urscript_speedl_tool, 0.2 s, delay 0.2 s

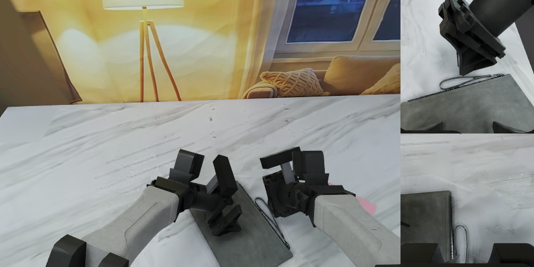R 180 655 388, -26 75 61, 93 1 37, 19. L 70 652 362, 85 52 12, 16 -5 -99, 74. Camera 696, -1 70 71, 100 2 0

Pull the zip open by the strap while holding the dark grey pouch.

speedl(in_tool([-0.001, 0.001, -0.001, 0.00, 0.01, 0.00]), a=5) # right
rq_move(190) # right
speedl(in_tool([-0.003, 0.002, 0.000, 0.00, 0.01, 0.00]), a=5) # left
rq_move(0) # left
